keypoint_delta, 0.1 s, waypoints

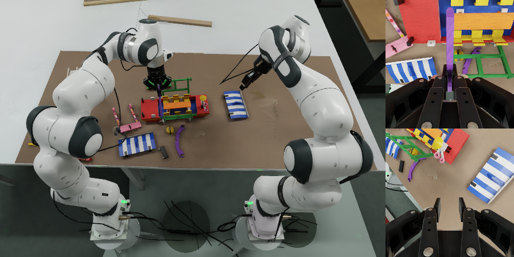R 251 847 656, -41 90 -15, 66 40 64, 33. L -144 915 662, 3 97 -25, 99 0 10, 8. Camera 1126, 2 89 46, 100 -2 0

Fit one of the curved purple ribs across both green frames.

R499501500504501503498498497 L496507501495499497512499498
